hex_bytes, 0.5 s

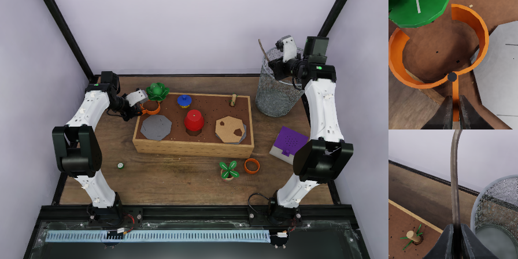R 287 595 655, -38 52 76, 90 0 45, 6. L -237 793 576, 44 85 28, 53 1 -85, 5. Camera 938, 0 85 53, 100 0 0

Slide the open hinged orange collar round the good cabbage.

7DBB188866A575F90FFFF800800800800800800FFF
